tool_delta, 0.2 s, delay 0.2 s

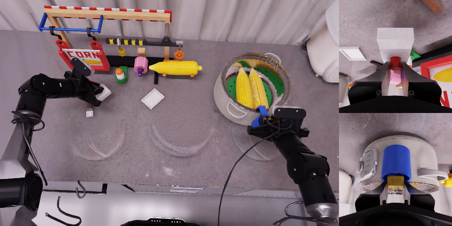R 318 617 253, 4 65 76, -100 1 4, 25. L -238 668 389, 44 77 47, -73 -1 69, 15. Camera 772, 2 91 40, 100 -2 0

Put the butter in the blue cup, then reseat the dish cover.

R500501500499500501515 L477461521500500500485
